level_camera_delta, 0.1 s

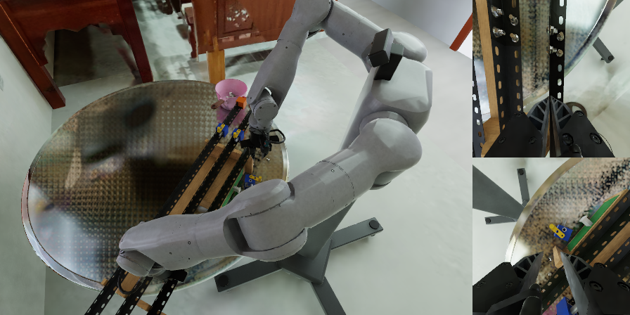R 83 809 641, -2 100 -9, -97 -4 -22, 29. L -196 837 216, 3 100 5, 91 -1 -40, 2. Camera 940, 0 78 62, 100 0 0

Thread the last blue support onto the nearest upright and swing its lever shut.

R502509483496496497499 L500500500500500500498
